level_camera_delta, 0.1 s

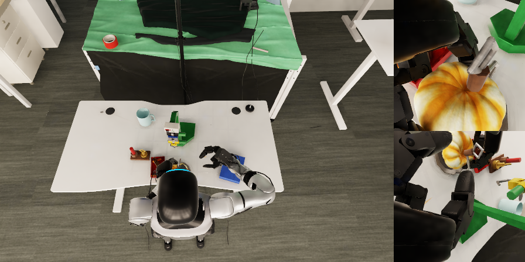R 28 976 407, -88 37 -31, -33 0 94, 36, tips 2 60 132, 0 105 127, -44 44 62. L -101 1118 407, 44 90 6, 13 0 -99, 84, tips 8 -28 132, 9 -127 135, -33 -36 59. Camera 1157, 0 86 50, 100 0 0

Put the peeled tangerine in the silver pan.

R500500500500500500506t500501500i500500500 L507504503500502500458t500501500i500499500
